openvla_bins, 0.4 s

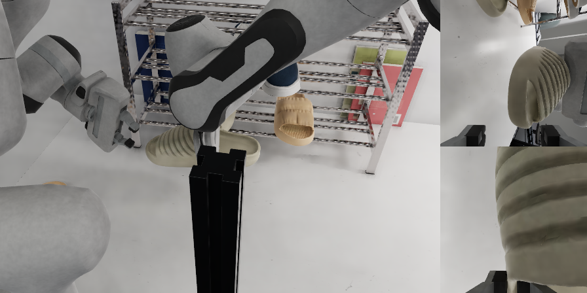R -12 11 811, 16 76 63, 2 -64 77, 8. L -202 -26 875, 80 59 -9, 35 -58 -74, 47. Camera 704, 0 -77 -64

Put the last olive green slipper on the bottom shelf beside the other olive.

128 129 128 128 128 128 0 128 128 128 128 128 128 155
